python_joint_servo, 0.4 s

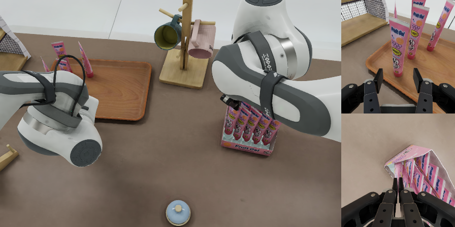R joints 64 11 -36 -105 5 116 -21, 522 -111 170, 2 -1 -100, 76 -65 2, 5. L joints -15 -5 -7 -149 104 136 -142, 529 402 85, 70 51 -49, 59 -81 0, 57. Camera 2 2 851, 57 7 -82, 12 -99 -1
right.servo_j([1.117, 0.198, -0.634, -1.841, 0.079, 2.018, -0.369])
right.gripper.move(0.005)
left.servo_j([-0.268, -0.081, -0.116, -2.603, 1.811, 2.368, -2.481])
left.gripper.move(0.057)

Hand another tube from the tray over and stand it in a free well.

right.servo_j([1.121, 0.189, -0.634, -1.847, 0.077, 2.017, -0.367])
right.gripper.move(0.000)
left.servo_j([-0.262, -0.065, -0.104, -2.593, 1.847, 2.380, -2.497])
left.gripper.move(0.058)
